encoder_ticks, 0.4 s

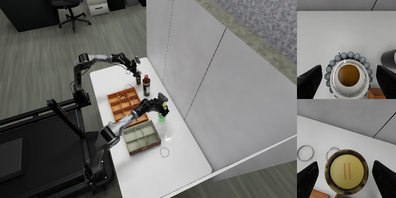R joints 21 122 -113 -4 49 2, 535 -102 206, 60 23 -77, 35 -94 0, 81. L joints -1 108 -86 1 41 -1, 486 314 150, 47 1 -88, 2 -100 0, 82. Camera 246 -579 1133, 20 52 -83, 93 -36 0
2285,3433,759,2004,2601,2067,81,2035,3281,1065,2059,2516,2039,82

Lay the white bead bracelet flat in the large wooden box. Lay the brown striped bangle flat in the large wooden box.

2286,3428,764,2004,2596,2064,82,2036,3277,1069,2058,2511,2040,82
